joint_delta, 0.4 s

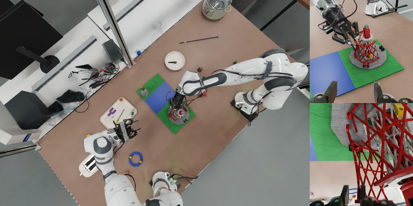R joints 26 28 20 -112 67 139 68, 377 43 136, -29 72 -62, -95 -27 14, 18. L joints -24 8 24 -120 -55 94 139, 467 318 268, -30 -80 -53, -92 39 -7, 54. Camera 409 205 1181, 10 -9 -99, -68 -74 0

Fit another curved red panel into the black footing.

R493489504484506495489505 L500500500500500500500501
